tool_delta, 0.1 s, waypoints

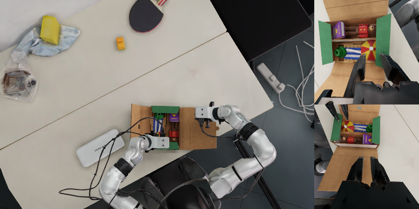R 165 1242 123, -63 78 -1, 2 3 100, 16. L 2 1293 25, 44 89 9, 1 10 -100, 34. Camera 1354, 0 99 14, 100 0 0

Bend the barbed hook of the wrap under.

R467489449499514498494 L500499500499499500501
